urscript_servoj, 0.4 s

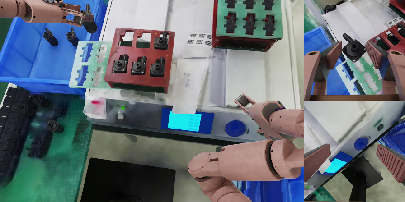R joints -58 102 154 -138 -22 135 -19, 390 -454 255, 29 -1 -96, -67 -72 -19, 81. L joints -148 -99 127 -79 -15 84 -31, 619 60 376, 58 -36 -73, -52 -85 0, 49. Camera 202 -239 875, 31 11 -94, 14 -99 -7
servoj([-1.0180, 1.7784, 2.6926, -2.4146, -0.3814, 2.3558, -0.3245]) # right
rq_move(0) # right
servoj([-2.5813, -1.7339, 2.2173, -1.3850, -0.2587, 1.4584, -0.5387]) # left
rq_move(102) # left

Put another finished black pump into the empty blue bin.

servoj([-2.3503, -1.6105, 2.1936, -1.5559, -0.1083, 1.4558, -0.6388]) # left
rq_move(236) # left
